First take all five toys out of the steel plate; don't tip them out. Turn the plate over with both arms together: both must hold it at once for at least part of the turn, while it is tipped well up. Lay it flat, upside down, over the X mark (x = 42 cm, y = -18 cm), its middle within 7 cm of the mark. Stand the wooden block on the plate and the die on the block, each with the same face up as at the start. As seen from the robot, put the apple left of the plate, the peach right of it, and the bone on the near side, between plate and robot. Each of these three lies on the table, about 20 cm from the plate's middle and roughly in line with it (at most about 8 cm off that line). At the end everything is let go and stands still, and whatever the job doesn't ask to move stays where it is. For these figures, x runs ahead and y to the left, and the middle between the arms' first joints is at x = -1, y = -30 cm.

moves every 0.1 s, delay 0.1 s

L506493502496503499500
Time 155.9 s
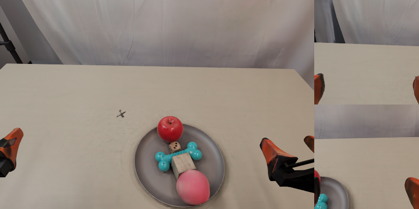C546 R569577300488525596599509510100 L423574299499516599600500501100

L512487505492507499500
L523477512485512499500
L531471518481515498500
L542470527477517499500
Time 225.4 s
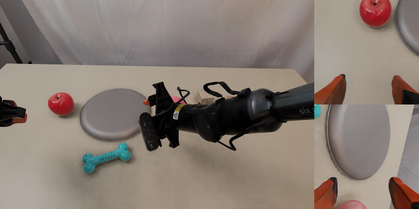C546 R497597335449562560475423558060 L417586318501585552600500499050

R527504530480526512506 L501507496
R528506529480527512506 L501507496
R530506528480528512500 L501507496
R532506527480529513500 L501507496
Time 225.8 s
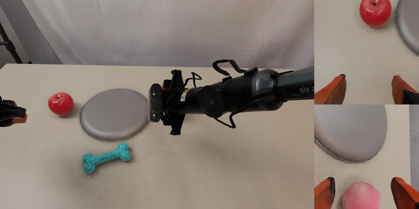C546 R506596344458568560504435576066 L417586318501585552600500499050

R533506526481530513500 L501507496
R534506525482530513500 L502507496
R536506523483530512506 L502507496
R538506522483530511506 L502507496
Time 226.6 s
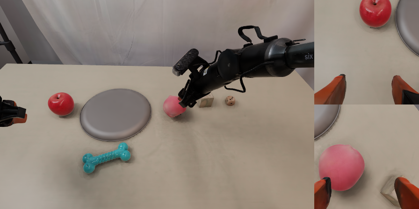C546 R530597359477580555569474567075 L417586318501585552600500499050

R542509515487531511507 L502507496
R542511514487531511507 L502507496
R539514512489528509507 L502507496
R534516510490526508500 L501507496
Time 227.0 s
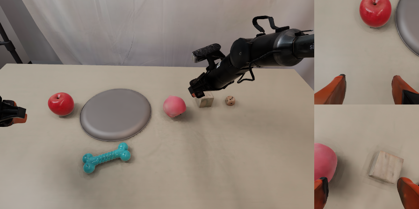C546 R543599363485585550591491541082 L417586318501585552600500499050

R525518508493519506500 L501507496
R518520507495513504500 L501507496
R511516506497507501500 L501507496
R506510505499504500500 L501507496
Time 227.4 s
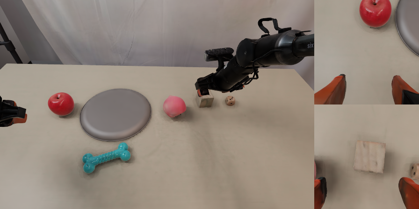C546 R550604364489588546597500523085 L417586318501585552600500499050

R504504505 L502507496
R504502505 L502507496
R503502505 L502507496
R503503505 L501507496
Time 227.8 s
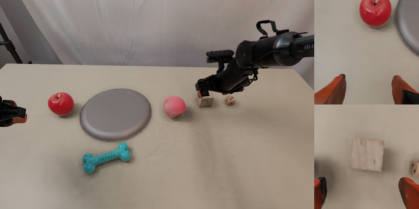C546 R551605364490589545598500520085 L417586318501586552600500499050

R503502505 L501507496
R503502505 L501507496
R503503505 L501507496
R503502505 L501507496
R503502505 L501506496
R503502505 L502505496
R503502505 L502505497
R503502505 L501505497
R503502504 L501505497
R502502503 L501505497
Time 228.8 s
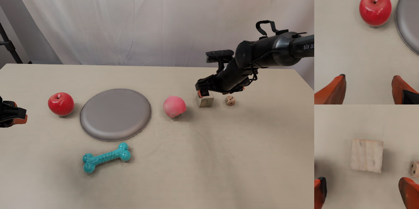C546 R551605365491588546598500520085 L417586318501586551600500499050

R501501502 L501505497
L501505497
L501505497
L501505497
L501505497
R499507506500503501500 L501505497
R498514511500506501500 L501505497
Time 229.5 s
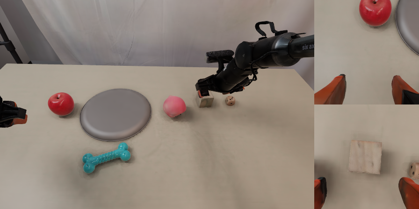C546 R551605366491588546598500520085 L417586318501586551600500499050

R497525517500508501500 L501505497
R495533520500508500500 L501505497
R494531518500505500500 L501505497
R495527515 L501505497
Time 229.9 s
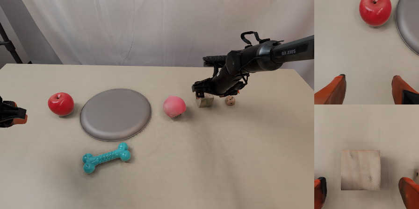C546 R551614371495588546599500511085 L417587318501586551600499499050

R496519511 L500504497
R496513508 L500503497
R496510506 L501503498
R496508505 L501503498
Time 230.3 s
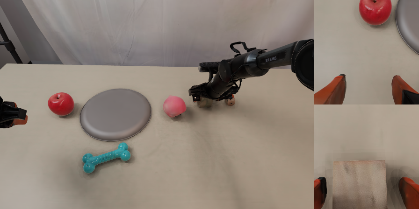C546 R551621375495588546600500509085 L417587318501586551600499499050

R497505503500499500460 L501503498
R497502501500499500460 L501503498
R497500500500499500460 L501503498
R497500500500499500460 L501503498
